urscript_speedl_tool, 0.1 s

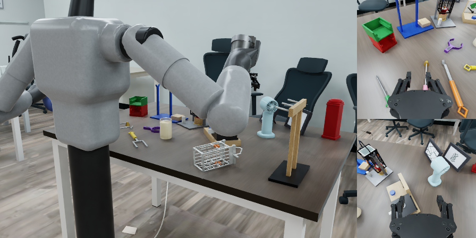R 249 179 1142, 26 55 79, 95 3 -33, 72. L -350 319 1440, 83 43 35, 37 2 -93, 34. Camera 417, 0 26 97, 100 0 0

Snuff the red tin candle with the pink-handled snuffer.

speedl(in_tool([0.000, 0.000, 0.000, 0.00, 0.00, 0.00]), a=5) # right
rq_move(0) # right
speedl(in_tool([-0.094, 0.033, -0.009, -0.17, -0.14, 0.01]), a=5) # left
rq_move(142) # left
